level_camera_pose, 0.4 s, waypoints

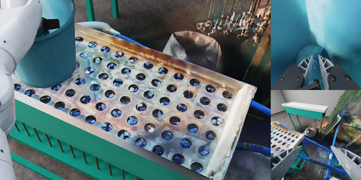R 471 626 411, 7 59 81, 100 -2 -7, 82. L -307 719 779, -9 83 54, 99 2 14, 17. Camera 865, -1 79 61, 100 2 0
R618656353507559581600498493082 L423680445491583554599502514017

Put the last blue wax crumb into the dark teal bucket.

L424665441491583554599502513059
